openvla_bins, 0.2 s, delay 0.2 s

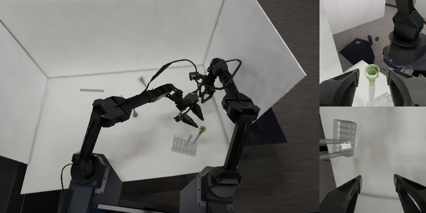R 230 -44 957, -25 78 57, 3 -58 81, 51. L 180 73 814, 68 73 0, -67 62 -40, 41. Camera 990, 2 -49 -87

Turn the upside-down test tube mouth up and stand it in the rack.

128 128 128 128 128 128 196 121 131 133 88 94 122 160
